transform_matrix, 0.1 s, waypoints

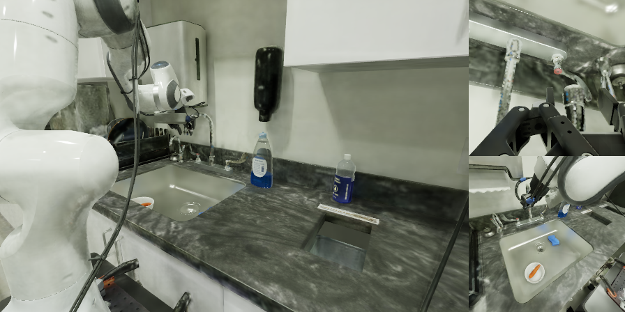R 671 355 205, 53 21 -82, -37 93 0, 50. Camera -100 -441 395, 80 54 -27, 56 -83 0
matrix: -0.763 -0.369 0.531 0.671 -0.304 0.929 0.209 0.355 -0.571 -0.001 -0.821 0.205; gripper: 0.050

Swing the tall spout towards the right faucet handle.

matrix: -0.757 -0.383 0.530 0.672 -0.317 0.924 0.214 0.356 -0.571 -0.006 -0.821 0.205
